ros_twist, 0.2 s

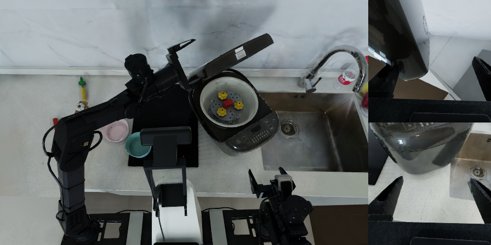R 130 -324 387, 90 5 -42, 6 -100 2, 101. L 422 -94 631, 46 -88 10, 58 39 71, 101. Camera 20 -43 1116, 39 0 -92, -3 -100 -1

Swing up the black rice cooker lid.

right_twist: {linear: {x: 0.000, y: 0.000, z: 0.000}, angular: {x: 0.00, y: 0.00, z: 0.00}}
right_gripper: {position: 0.101}
left_twist: {linear: {x: 0.112, y: 0.072, z: 0.023}, angular: {x: -0.31, y: 0.21, z: 0.09}}
left_gripper: {position: 0.101}
